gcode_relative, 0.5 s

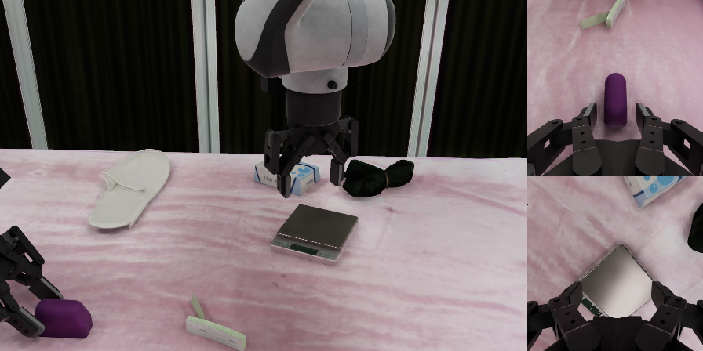R 635 -30 78, 0 -1 -100, 53 -85 1, 77. L 370 275 32, 3 -64 -77, -100 -5 0, 45. Camera -133 -56 485, 88 11 -46, 13 -99 0

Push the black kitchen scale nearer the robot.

T1 G91 G1 X25.8 Y11.4 Z-47.4 A0.0 B0.5 C-0.5 S77.7
T2 G91 G1 X11.9 Y-9.4 Z49.5 A0.4 B0.8 C-6.5 S44.7
